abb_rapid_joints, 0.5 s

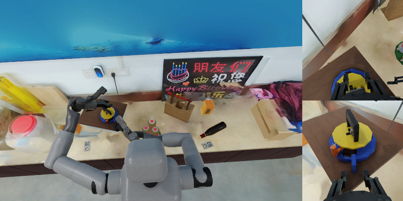R joints 53 3 -86 -92 74 20 -51, 433 240 171, 69 58 -43, 65 -76 1, 36. L joints -75 65 62 -85 -48 52 -50, 545 286 285, 47 -50 -73, -72 -69 1, 35. Camera -85 -13 1249, 55 -1 -83, -5 -100 -2
T_ROB_R: MoveAbsJ [53.1,3.2,-85.7,-91.7,73.5,20.1,-51.1], vmax, fine, tool0;
T_ROB_R: g_MoveTo 36.0;
T_ROB_L: MoveAbsJ [-75.1,65.1,62.4,-84.6,-47.7,51.5,-50.1], vmax, fine, tool0;
T_ROB_L: g_MoveTo 35.2;

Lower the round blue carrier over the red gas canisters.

T_ROB_R: MoveAbsJ [53.2,1.6,-85.7,-88.1,73.0,19.4,-49.0], vmax, fine, tool0;
T_ROB_R: g_MoveTo 35.5;
T_ROB_L: g_MoveTo 36.2;
